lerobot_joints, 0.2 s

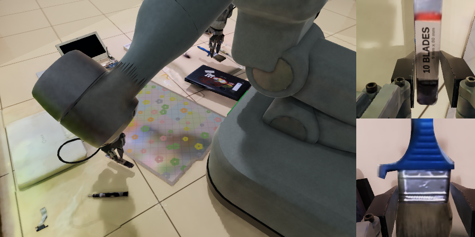R joints -11 29 -67 72 112 -40 18, 377 -449 78, 0 2 -100, -12 -99 -2, 50. L joints 39 -30 37 -86 -110 38 -38, 311 360 51, 0 -1 -100, 14 -99 1, 22. Camera -158 628 775, 41 -56 -72, -81 -59 0
{"right_j1.pos": -11.1, "right_j2.pos": 28.5, "right_j3.pos": -67.1, "right_j4.pos": 72.0, "right_j5.pos": 111.9, "right_j6.pos": -40.3, "right_j7.pos": 18.1, "right_grip.pos": 49, "left_j1.pos": 38.9, "left_j2.pos": -30.3, "left_j3.pos": 37.2, "left_j4.pos": -85.6, "left_j5.pos": -109.7, "left_j6.pos": 38.2, "left_j7.pos": -37.9, "left_grip.pos": 22}

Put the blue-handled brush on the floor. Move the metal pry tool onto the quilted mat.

{"right_j1.pos": -14.0, "right_j2.pos": 33.4, "right_j3.pos": -68.3, "right_j4.pos": 64.4, "right_j5.pos": 109.8, "right_j6.pos": -38.1, "right_j7.pos": 14.1, "right_grip.pos": 8, "left_j1.pos": 35.5, "left_j2.pos": -31.6, "left_j3.pos": 43.0, "left_j4.pos": -81.0, "left_j5.pos": -108.9, "left_j6.pos": 36.5, "left_j7.pos": -33.9, "left_grip.pos": 0}
